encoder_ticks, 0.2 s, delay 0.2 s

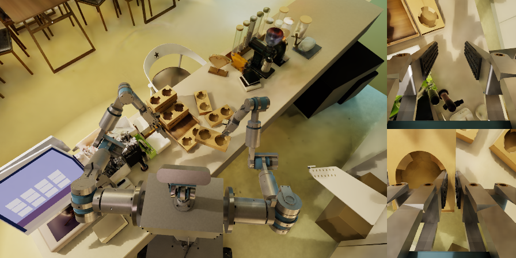R joints 154 -91 -94 -76 21 134 -54, 479 -186 204, 6 20 -98, 95 -31 0, 10. L joints -140 -83 121 -97 -68 117 -2, 434 155 256, -16 -45 -88, -84 -40 36, 40. Camera -162 -34 1406, 48 2 -87, 7 -100 2
3803,1013,980,1184,2282,3573,1429,10,456,1101,3422,942,1274,3377,2022,40

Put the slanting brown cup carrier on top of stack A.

3803,1013,980,1184,2282,3573,1429,8,487,1035,3450,1023,1265,3238,2295,40
